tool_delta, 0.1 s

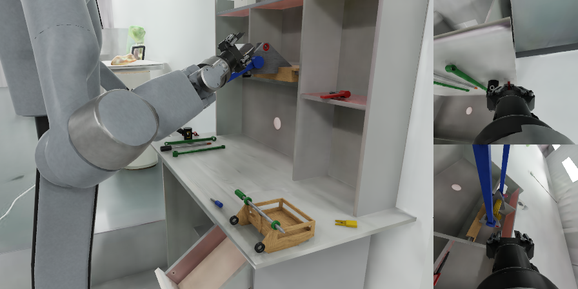R 88 -17 981, 46 -37 81, -59 -80 -3, 45. L -151 397 1529, 80 57 18, -22 0 98, 8. Camera 410, 0 28 96, 100 0 0

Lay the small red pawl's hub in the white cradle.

R500500500500500500499 L499498500500500500492
